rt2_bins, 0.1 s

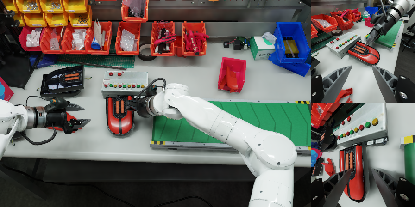R 572 98 54, 39 55 -74, 5 -81 -58, 50. L 515 271 124, 38 -69 -61, -87 -49 0, 49. Camera -9 -12 965, 56 2 -83, -2 -100 -4

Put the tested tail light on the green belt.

0 129 129 126 128 128 128 97 128 128 128 128 128 128 97
